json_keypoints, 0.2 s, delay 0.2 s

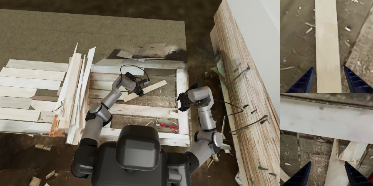R 436 -301 82, 11 13 -98, -98 -15 -13, 64. L 553 -17 20, 25 -43 -86, -87 -50 0, 59. Camera 23 -27 1141, 42 2 -91, 9 -100 1
{"right": {"points": [422.6, -316.8, 199.9, 477.5, -294.8, 87.3, 395.2, -307.0, 76.1]}, "left": {"points": [523.3, 34.8, 123.6, 518.9, -37.1, 19.7, 587.8, 2.4, 19.8]}}

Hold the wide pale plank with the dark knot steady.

{"right": {"points": [424.2, -313.4, 194.5, 471.0, -295.0, 77.9, 388.7, -300.7, 73.3]}, "left": {"points": [523.0, 35.1, 123.0, 517.3, -37.6, 19.1, 588.8, 3.5, 19.2]}}
